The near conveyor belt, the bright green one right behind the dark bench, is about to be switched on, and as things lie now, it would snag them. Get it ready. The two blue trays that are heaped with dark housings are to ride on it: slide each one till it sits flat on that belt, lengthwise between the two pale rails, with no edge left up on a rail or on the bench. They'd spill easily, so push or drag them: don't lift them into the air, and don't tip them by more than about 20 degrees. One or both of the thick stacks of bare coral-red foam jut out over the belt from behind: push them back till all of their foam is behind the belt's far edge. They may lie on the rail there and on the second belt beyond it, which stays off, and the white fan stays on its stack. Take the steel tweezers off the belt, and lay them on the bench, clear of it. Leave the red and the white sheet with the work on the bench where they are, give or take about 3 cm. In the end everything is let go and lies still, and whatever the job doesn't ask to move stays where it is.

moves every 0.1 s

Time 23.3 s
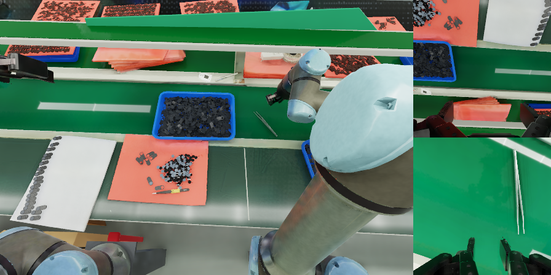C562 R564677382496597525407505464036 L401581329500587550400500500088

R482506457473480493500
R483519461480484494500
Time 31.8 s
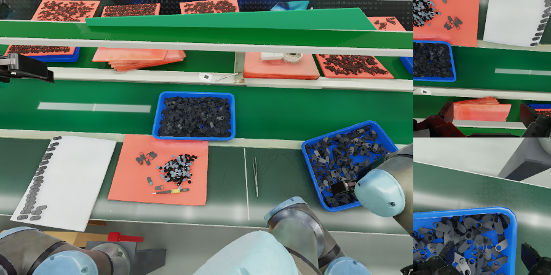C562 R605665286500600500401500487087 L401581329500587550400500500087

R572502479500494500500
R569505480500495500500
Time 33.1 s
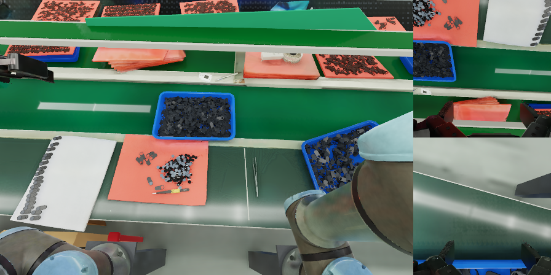C562 R640678275500600500402500480087 L401581329500587550400500500087

R499531500
R499532499500499500500
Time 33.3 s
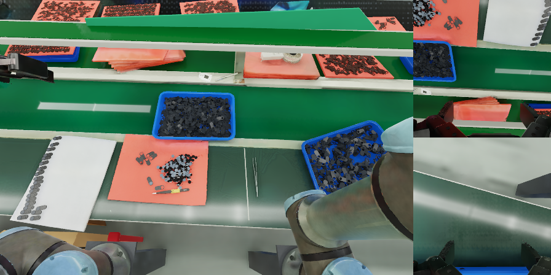C562 R640683275500600500402500480087 L401581329500587550400500500087

R499522503
R498511506
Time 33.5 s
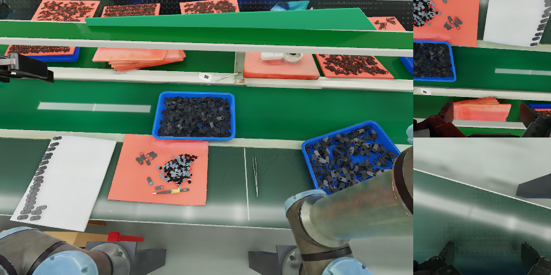C562 R639687275500600500402500479087 L401581329500587550400500500087

R497501511
R497499511
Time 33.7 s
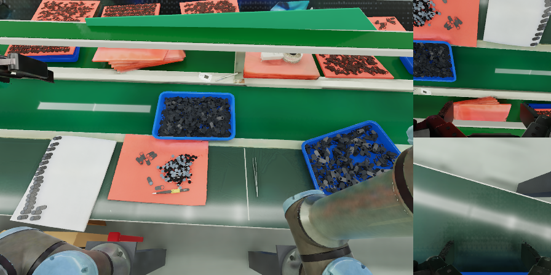C562 R639687277500600500402500479087 L401581329500587550400500500087

R495498513501502500500
R492498514503503500500
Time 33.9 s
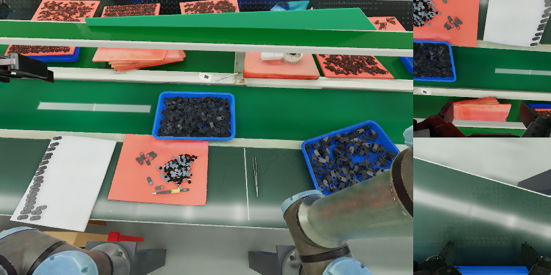C562 R638687280499600501402500480087 L401581329500587550400500500087

R488497519504504500500
R485496521505504500500
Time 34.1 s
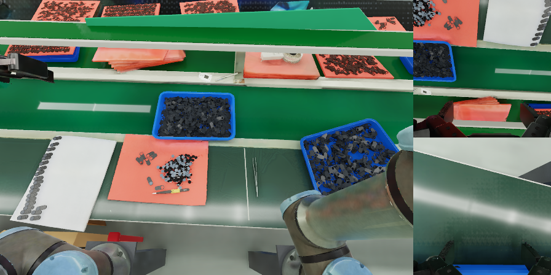C562 R636687283500600503402500482087 L401581329500587550400500500087

R484495524505505501500
R483496524505505501500
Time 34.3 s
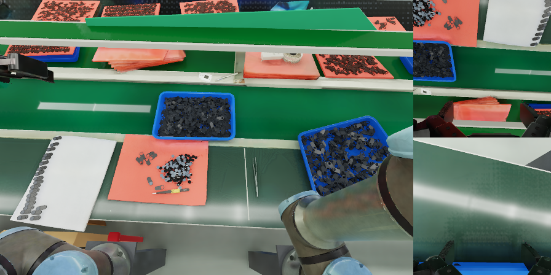C562 R633686287499600507401500485087 L401581329500587550400500500087

R484496525505505501500
R485496526505505500500
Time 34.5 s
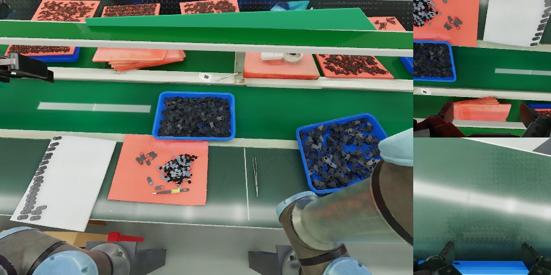C562 R630685291499600510401500488087 L401581329500587550400500500087

R485496526505505501500
R485496527505505500500
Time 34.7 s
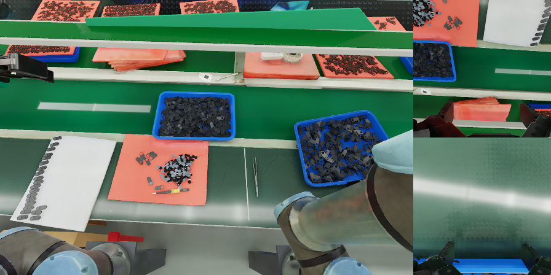C562 R627685296499599513400500492087 L401581329500587550400500500087

R486497527505505500500
R487497528506505500500
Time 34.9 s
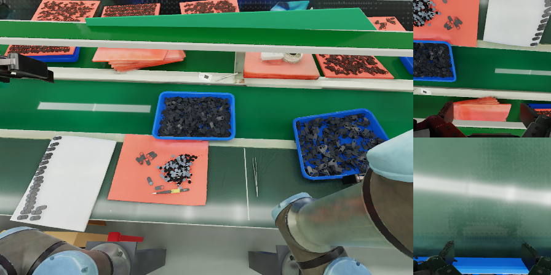C562 R625684301499599516400500495087 L401581329500587550400500500087

R486499527505505501500
R486499527505505500500
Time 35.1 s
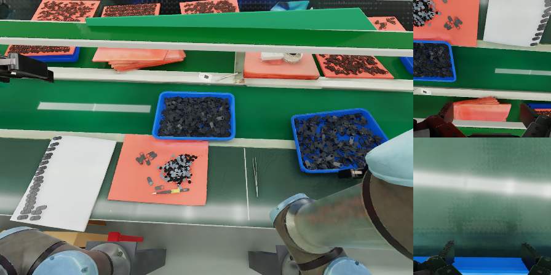C562 R622684306499598519400500498087 L401581329500587550400500500087

R487500527505505500500
R488500528506505500500
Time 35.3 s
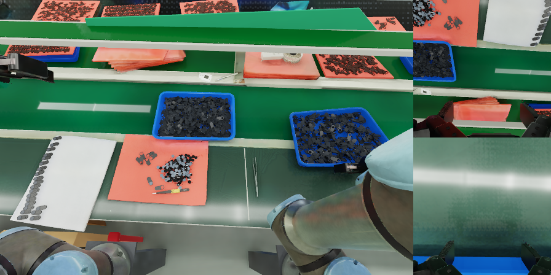C562 R620684311500597522400500501087 L401581329500587550400500500087

R488502528506505500500
R488503528506505500500
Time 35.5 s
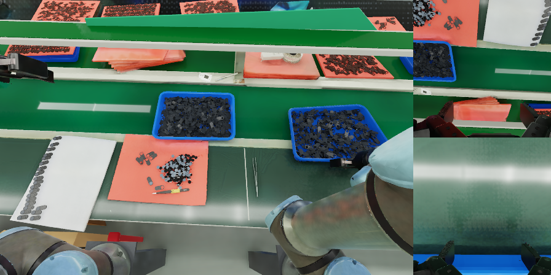C562 R618684316501597526400500504087 L401581329500587550400500500087

R492503528505504500500
R496503529504502500500
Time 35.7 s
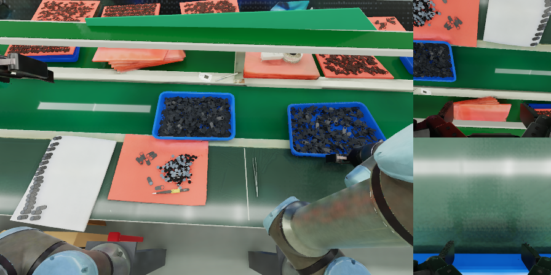C562 R616685321502596529400500507087 L401581329500587550400500500087

R501502529
R502502528
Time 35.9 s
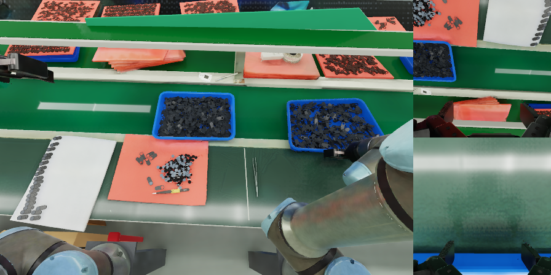C562 R617685326502595530400500507087 L401581329500587550400500500087

R502502525
R502502523
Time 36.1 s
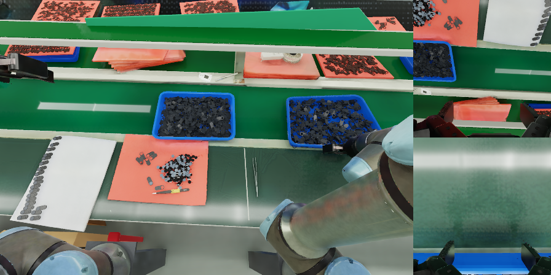C562 R617685330502595530400500507087 L401581329500587550400500500087

R502502522
R502502522
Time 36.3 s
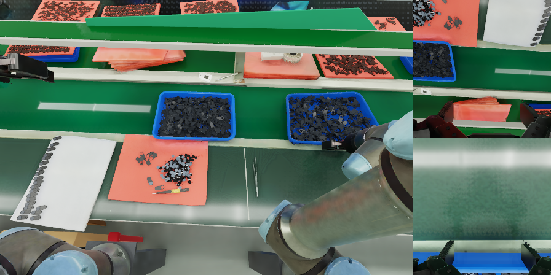C562 R617686334502595530400500507087 L401581329500587550400500500087

R502501523
R502500522
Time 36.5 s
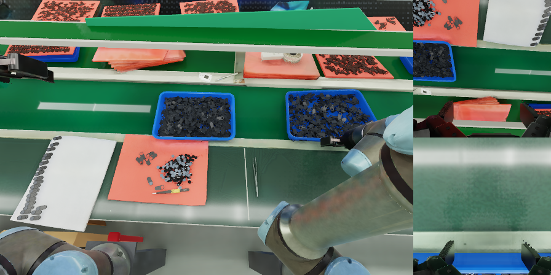C562 R617686338502595530400500507087 L401581329500587550400500500087

R502497520
R501496517
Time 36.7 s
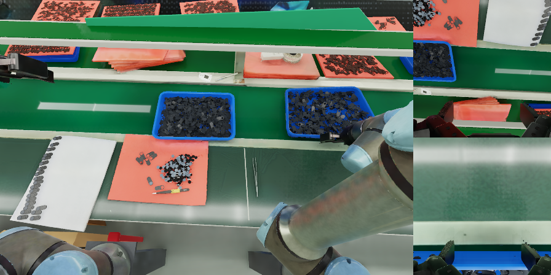C562 R618685341502595530400500507087 L401581329500587550400500500087

R501496511
R500499505
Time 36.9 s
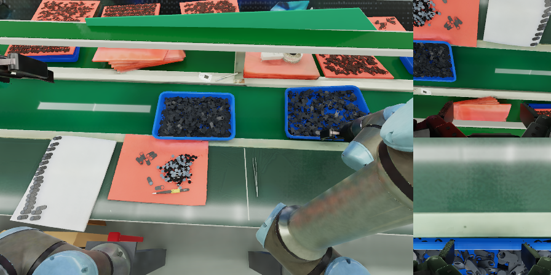C562 R618685343502595530400500507087 L401581329500587550400500500087

hold
hold
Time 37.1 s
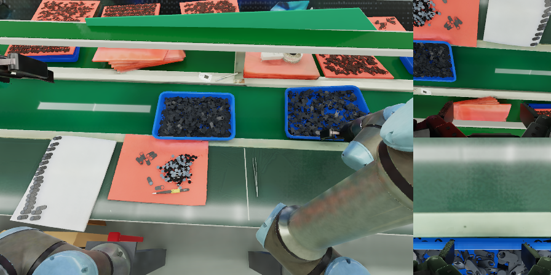C562 R618685343502595530400500507087 L401581329500587550400500500087

R496492495
R492484489
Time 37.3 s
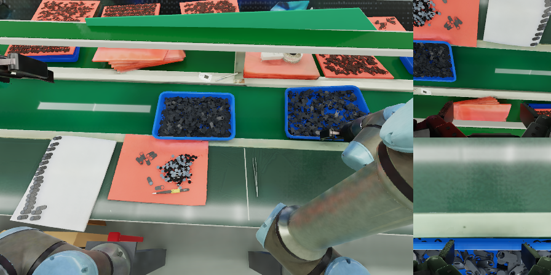C562 R617683343502595530400500507087 L401581329500587550400500500087

R481472481
R473467477
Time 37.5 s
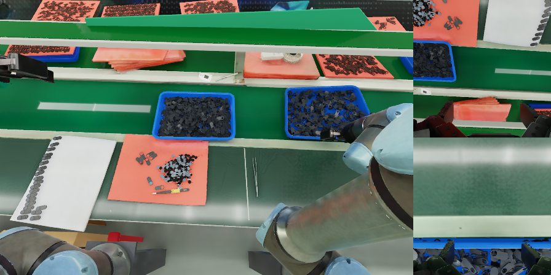C562 R614679339502595530400500507087 L401581329500587550400500500087

R453472481
R440480487
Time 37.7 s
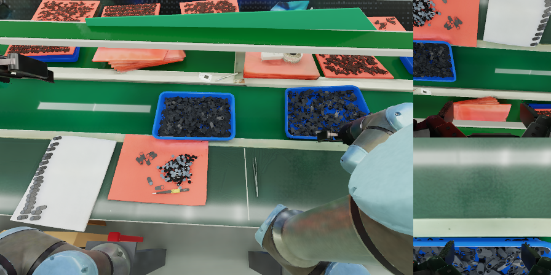C562 R605674336502595530400500507087 L401581329500587550400500500087

R428492495
R427495497
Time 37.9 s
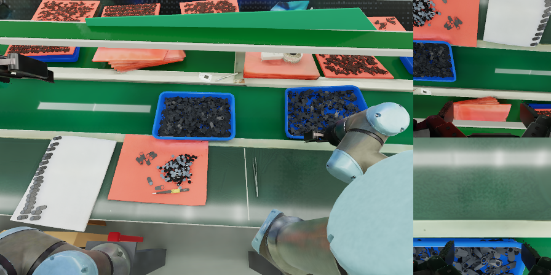C562 R592672335502595530400500507087 L401581329500587550400500500087

R425499500
R425498499
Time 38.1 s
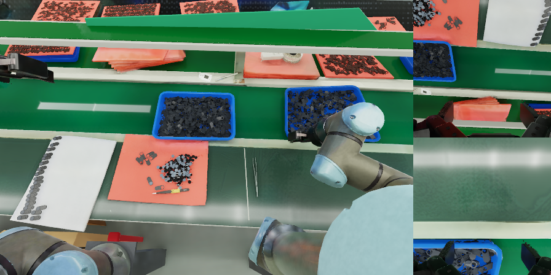C562 R579672335502595530400500507087 L401581329500587550400500500087

R425498500
R425498499
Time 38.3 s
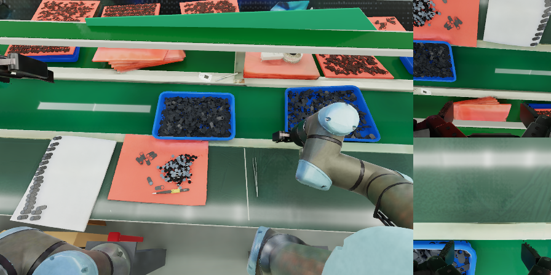C562 R565672335502595530400500507087 L401581329500587550400500500087

R425499500
R425499500501499500500
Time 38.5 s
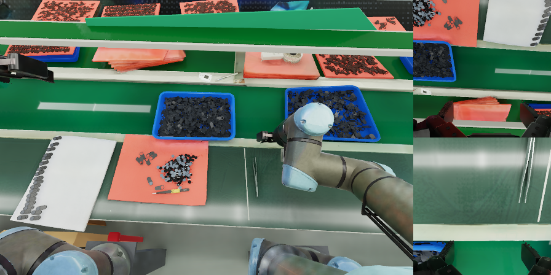C562 R551672335502595530400500507087 L401581329500587550400500500087

R425499500
R425498500
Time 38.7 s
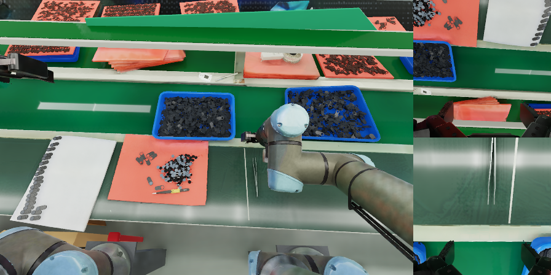C562 R538671335502595531400500506087 L401581329500587550400500500087

R425499500
R425499500
